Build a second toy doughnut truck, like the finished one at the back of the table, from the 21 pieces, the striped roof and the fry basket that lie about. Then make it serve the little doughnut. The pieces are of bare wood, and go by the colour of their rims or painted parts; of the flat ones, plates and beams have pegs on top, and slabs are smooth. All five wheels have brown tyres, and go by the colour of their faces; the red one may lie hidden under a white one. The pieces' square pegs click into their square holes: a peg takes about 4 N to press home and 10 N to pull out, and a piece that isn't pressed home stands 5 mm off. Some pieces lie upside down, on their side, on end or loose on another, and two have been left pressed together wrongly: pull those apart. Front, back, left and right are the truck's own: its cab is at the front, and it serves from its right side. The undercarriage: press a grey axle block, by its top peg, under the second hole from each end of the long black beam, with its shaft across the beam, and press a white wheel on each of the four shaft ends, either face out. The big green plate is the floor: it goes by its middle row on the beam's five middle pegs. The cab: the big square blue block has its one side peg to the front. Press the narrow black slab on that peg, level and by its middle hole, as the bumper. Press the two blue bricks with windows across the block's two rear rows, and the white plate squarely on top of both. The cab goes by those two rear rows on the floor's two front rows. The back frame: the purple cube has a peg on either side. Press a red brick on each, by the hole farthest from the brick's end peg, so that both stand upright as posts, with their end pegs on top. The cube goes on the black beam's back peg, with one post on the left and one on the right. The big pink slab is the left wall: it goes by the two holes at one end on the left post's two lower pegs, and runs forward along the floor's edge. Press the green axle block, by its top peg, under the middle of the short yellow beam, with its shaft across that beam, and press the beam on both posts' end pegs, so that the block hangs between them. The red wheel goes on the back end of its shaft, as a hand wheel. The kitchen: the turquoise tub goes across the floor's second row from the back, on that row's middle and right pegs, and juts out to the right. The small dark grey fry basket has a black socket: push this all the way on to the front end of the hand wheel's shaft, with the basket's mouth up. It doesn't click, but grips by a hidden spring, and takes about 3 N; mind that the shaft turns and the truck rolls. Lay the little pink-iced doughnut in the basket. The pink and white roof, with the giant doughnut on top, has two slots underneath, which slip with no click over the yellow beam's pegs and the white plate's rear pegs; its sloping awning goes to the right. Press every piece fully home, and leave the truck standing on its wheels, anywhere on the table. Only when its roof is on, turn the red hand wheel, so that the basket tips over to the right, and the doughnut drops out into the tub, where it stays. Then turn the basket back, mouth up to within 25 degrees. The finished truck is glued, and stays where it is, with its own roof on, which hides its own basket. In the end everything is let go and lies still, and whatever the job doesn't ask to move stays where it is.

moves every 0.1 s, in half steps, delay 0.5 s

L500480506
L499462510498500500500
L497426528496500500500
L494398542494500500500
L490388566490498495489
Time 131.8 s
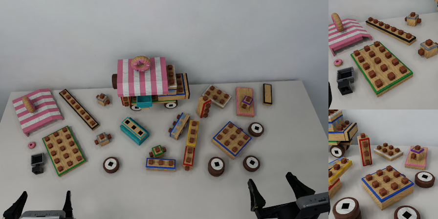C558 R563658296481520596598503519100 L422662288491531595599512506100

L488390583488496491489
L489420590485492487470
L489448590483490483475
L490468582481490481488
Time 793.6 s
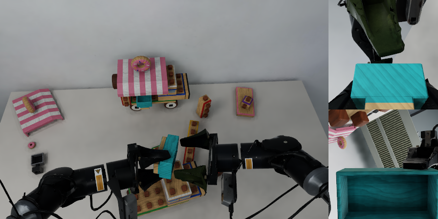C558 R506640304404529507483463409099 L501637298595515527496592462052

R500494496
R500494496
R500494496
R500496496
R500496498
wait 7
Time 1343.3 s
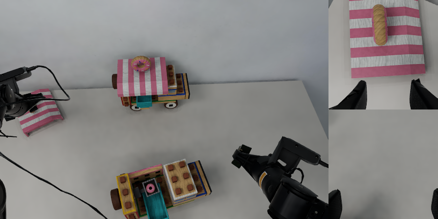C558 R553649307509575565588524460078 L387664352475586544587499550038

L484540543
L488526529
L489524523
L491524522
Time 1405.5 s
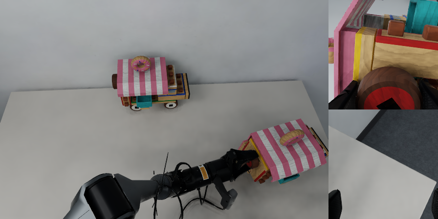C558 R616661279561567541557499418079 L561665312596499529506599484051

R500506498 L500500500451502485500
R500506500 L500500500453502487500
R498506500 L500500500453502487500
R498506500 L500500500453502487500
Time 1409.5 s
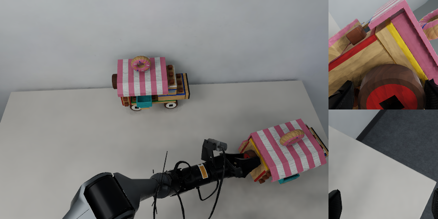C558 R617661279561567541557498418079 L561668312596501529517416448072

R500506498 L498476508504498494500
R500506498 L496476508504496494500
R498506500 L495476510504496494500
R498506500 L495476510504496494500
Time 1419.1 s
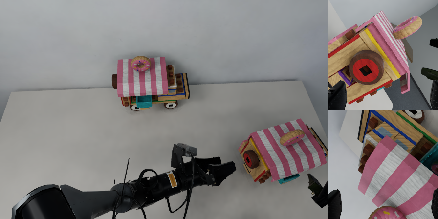C558 R595643301515572568437560450079 L539655305594504535523416450073

done
